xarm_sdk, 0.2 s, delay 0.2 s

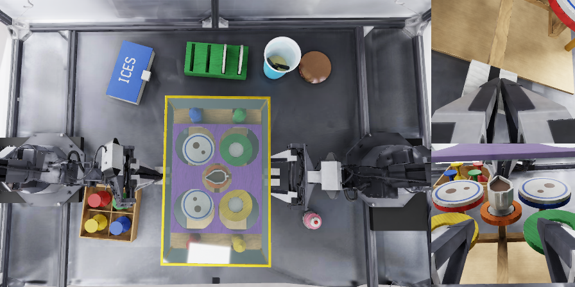R -14 -106 169, 2 100 -6, 100 -2 -2, 54. L -21 150 87, -6 -86 -51, -92 -15 36, 0. Camera -2 -7 865, 9 1 -100, 0 -100 -1
right.set_servo_cartesian([-13.5, -106.4, 169.1, -165.2, -86.5, 74.2])
right.set_gripper_position(804)
left.set_servo_cartesian([-20.7, 149.6, 87.4, 144.8, -51.8, -51.7])
left.set_gripper_position(0)

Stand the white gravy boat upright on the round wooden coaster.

right.set_servo_cartesian([-17.6, -75.1, 159.5, -174.7, -86.7, 83.8])
right.set_gripper_position(814)
